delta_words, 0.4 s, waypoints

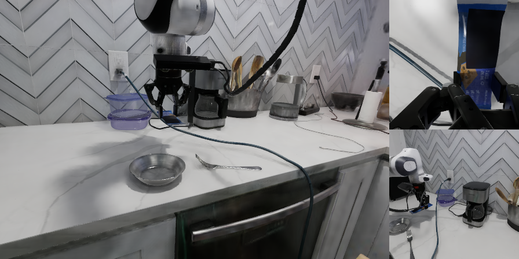R -73 152 610, -2 100 7, -93 1 -37, 38. Camera 269, 2 31 95, 100 -5 0

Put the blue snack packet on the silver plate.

R left 14 down 20 near 124 tipnear 2 ccw 25 tipright 1 close 38
